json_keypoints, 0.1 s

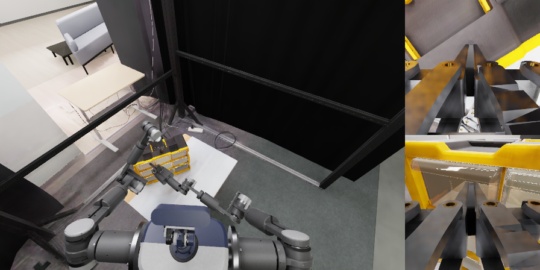R 532 328 270, 62 76 -20, 78 -63 1, 0. L 610 261 332, 21 -3 -98, -12 -99 0, 0. Camera -101 -67 1355, 65 4 -76, 5 -100 0
{"right": {"points": [457.2, 236.8, 293.8, 523.8, 334.2, 270.0, 539.3, 321.6, 270.1]}, "left": {"points": [585.7, 264.6, 449.8, 609.2, 251.5, 332.4, 611.5, 271.3, 332.4]}}

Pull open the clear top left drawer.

{"right": {"points": [451.8, 233.9, 298.8, 518.2, 331.5, 275.3, 533.8, 318.9, 275.5]}}
